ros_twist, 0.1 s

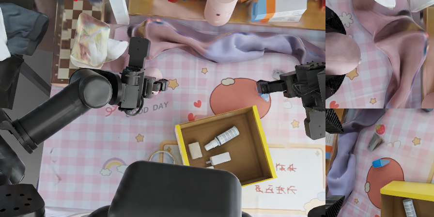R 383 -288 202, 30 9 -95, -30 95 -1, 105. L 391 66 82, 32 -19 -93, -16 -98 14, 66. Camera 118 18 1263, 16 1 -99, 4 -100 0

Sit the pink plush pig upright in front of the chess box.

right_twist: {linear: {x: 0.000, y: 0.000, z: 0.000}, angular: {x: 0.00, y: 0.00, z: 0.00}}
right_gripper: {position: 0.105}
left_twist: {linear: {x: -0.046, y: 0.141, z: 0.001}, angular: {x: 0.01, y: 0.00, z: -0.04}}
left_gripper: {position: 0.055}
